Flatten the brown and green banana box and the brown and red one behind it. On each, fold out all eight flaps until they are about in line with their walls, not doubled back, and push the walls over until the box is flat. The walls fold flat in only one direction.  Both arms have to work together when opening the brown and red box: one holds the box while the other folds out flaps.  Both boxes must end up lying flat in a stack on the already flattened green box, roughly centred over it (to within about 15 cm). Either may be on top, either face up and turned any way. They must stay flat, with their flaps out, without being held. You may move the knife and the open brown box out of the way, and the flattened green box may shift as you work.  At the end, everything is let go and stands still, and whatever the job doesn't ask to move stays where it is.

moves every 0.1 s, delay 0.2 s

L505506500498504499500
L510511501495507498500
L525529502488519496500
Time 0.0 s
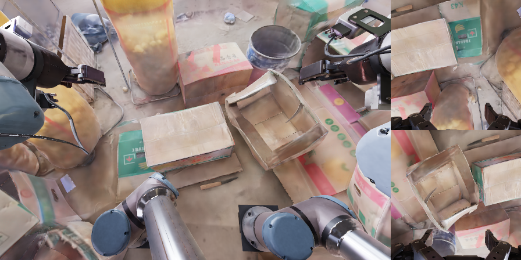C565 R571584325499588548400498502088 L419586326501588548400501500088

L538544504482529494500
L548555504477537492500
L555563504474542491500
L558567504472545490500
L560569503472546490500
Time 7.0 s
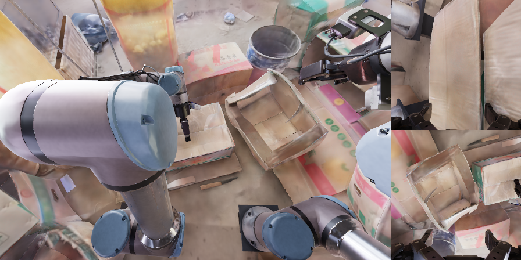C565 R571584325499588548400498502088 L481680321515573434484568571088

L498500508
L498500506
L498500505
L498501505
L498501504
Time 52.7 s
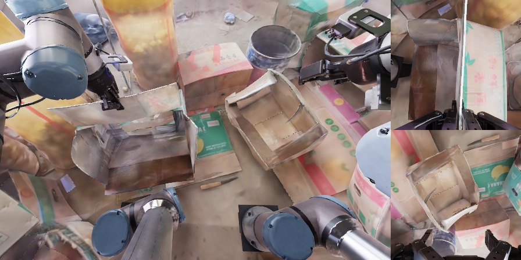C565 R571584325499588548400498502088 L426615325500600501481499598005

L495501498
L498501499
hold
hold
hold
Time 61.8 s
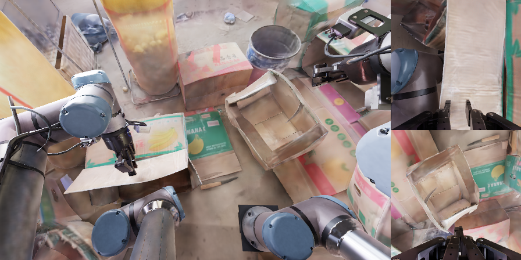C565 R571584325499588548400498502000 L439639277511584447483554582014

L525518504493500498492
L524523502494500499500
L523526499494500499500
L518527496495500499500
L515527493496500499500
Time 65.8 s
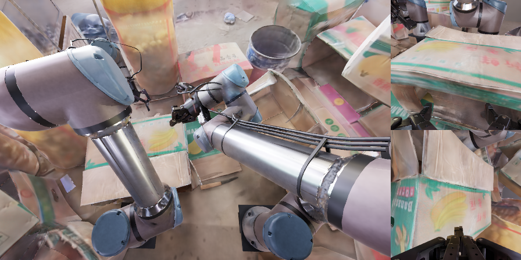C565 R462647324427567485435425487000 L424670347533562429409500457088

R486514496 L500506501
R493508498 L500503501
R496504499
R498503499
hold
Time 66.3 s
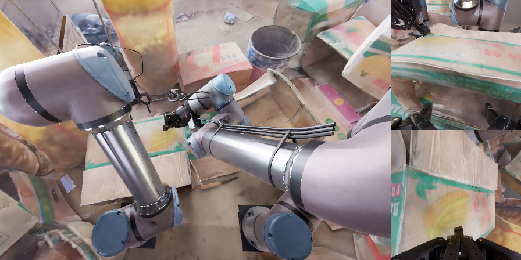C565 R458652323427567485435425487000 L424673347533561428410500457088

hold
hold
hold
hold
hold
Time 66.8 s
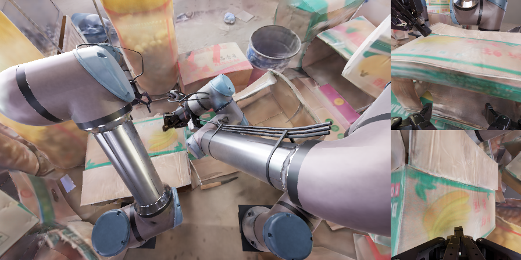C565 R457652323427567485435425487000 L424673347533562429409500458088

R501502500 L501504500
R501505500 L501508500499501500500
R501510501 L502518500499502499500
R500515501 L504527500497504499500
R500516501 L505535500497505498500
R500516501 L505541500496506498500
R500515500 L505543500496506498500
R500513500 L505543500496506498500
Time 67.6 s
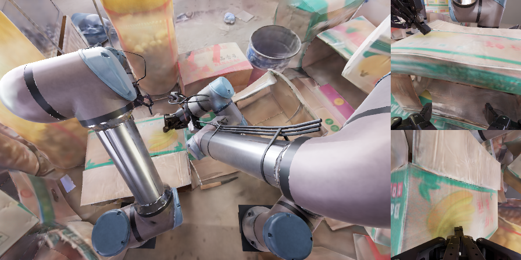C565 R457656323427567485435426487000 L425680347531560426408499461088

R500511500 L505537500497506498500
R500508500 L504531500497505499500
R500506500 L503521500498503499500
R501505500 L502513500
R502505500 L501507500
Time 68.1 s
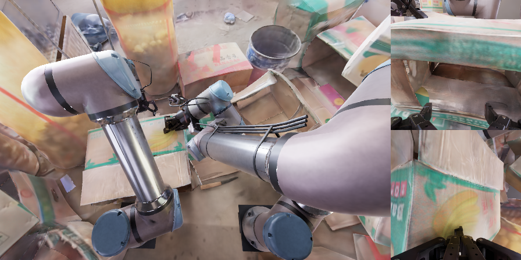C565 R457658323426566485435425486000 L427691347528556422406499466088

R502505500 L500504500
R502505500 L500502500
R502505500
R502505500
R502505500
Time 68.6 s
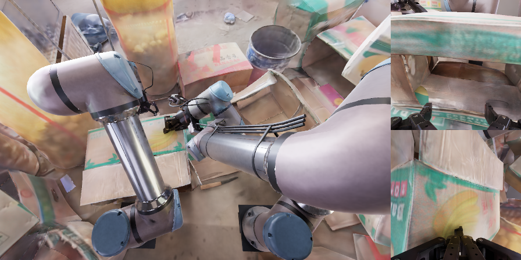C565 R457658323426566485436425486000 L427693347528556422406500467088

R502505500
R502505500
R502505500
R502505500
R502505500
R502505500 L501503498501501500500
R502505500 L502507495
R502504500 L505515489502503501500
R502504500 L508523484503505501500
R502504500 L510528480504506501500
R502504500 L511531478504507501500
R502503500 L511533476504507502500
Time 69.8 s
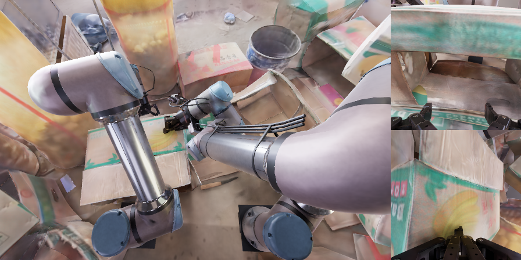C565 R457659323426566485436425486000 L428697345525557422405500469088

R502503500 L511534475504507502500
R502503500 L510531476504506501500
R502503500 L509528476503504501500
R502503500 L508524477502503501500
R502503500 L507521477
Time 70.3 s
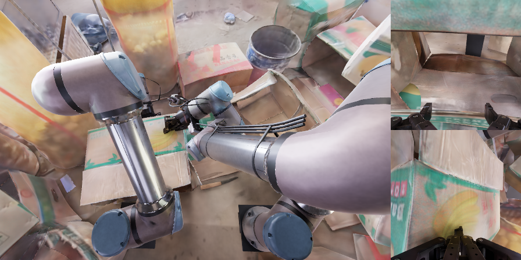C565 R457659323426566485435425486000 L431708337519561423403500476088

R502503500 L506520478
R502503500 L506519478
R502503500 L505518479
R502503500 L505518479
R502503500 L505517481
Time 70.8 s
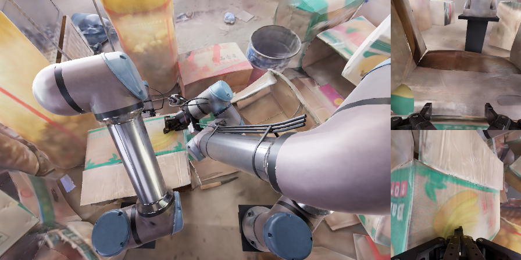C565 R457658323426566485435425486000 L433713331518562423403499477088

R502503500 L504517483
R502503500 L502514491
R500500500500500500500 L500500500
hold
L500499501
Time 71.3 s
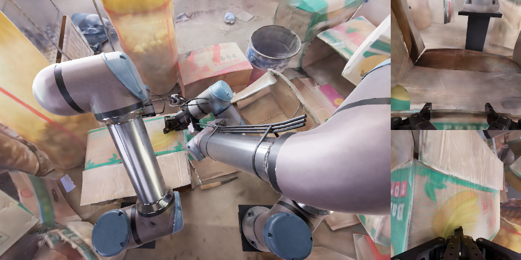C565 R457658323426566485435425486000 L433716328518562424403499477088

L500498501
L501497496
L501497496
L501498496
L501498496
L501499496
L501499497
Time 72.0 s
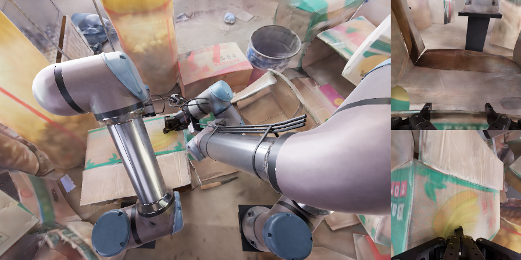C565 R457658323426566485435425486000 L433715328518562424403499477088

L501499497
L501499497
L501498496
L501497496
L501495493
L502493491
L502493491
L502493492
L501495495
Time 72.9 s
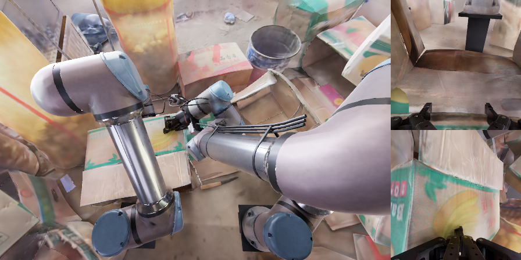C565 R457658323426566485436425486000 L434714327518562423403499477088

L500497497
L500498498
hold
hold
hold
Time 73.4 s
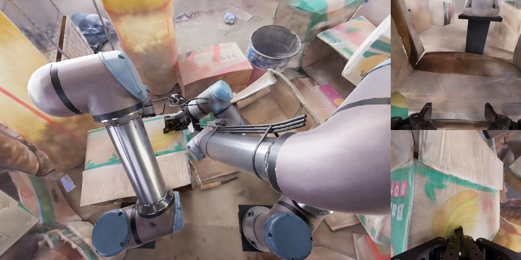C565 R457658323426566485435425486000 L434713325518562423403499477088

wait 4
L499497502
L499494504
L497486509
L496479515500499499500
L494471521496496498500
L494466525491493496500
L494461529484488493500
L494460532478484491500
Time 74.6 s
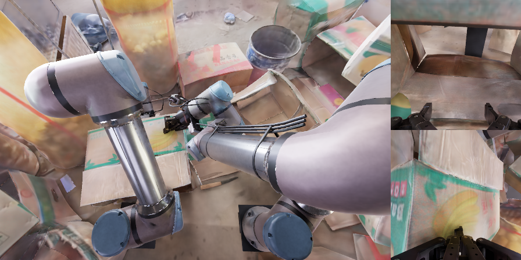C565 R457658323426566485435425486000 L433707329519560422403500476088

L497459530472482489500
L499459529469481487500
L504462523469484486500
L508465517469486485500
L511469512471488485500
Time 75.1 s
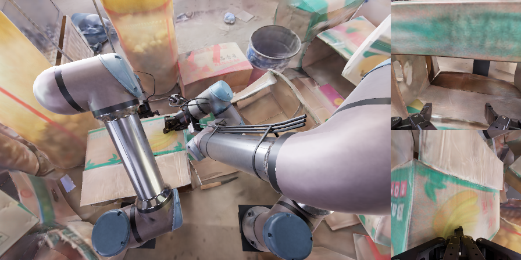C565 R457658323426566485435425486000 L432695338538536415408501460088

L512472509472490485500
L511478507477492487500
L509483505482494489500
L506489504488496493500
L504494503492497496500
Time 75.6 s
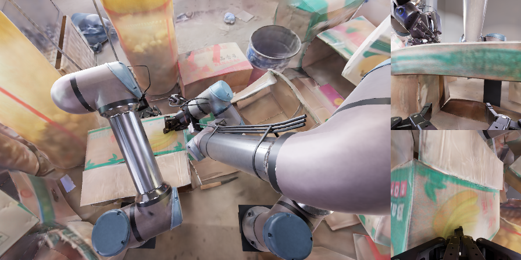C565 R457658323426566485435425486000 L435686340550505414413500450088

L502498502496498498500
hold
hold
hold
hold
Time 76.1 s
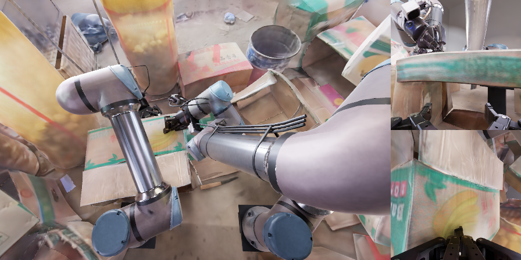C565 R457658323426566485435425486000 L436684341552497415415500448088

hold
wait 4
L501497499497500497500
L503494498493499495500
L507489493487497491500
L510485489482496488500
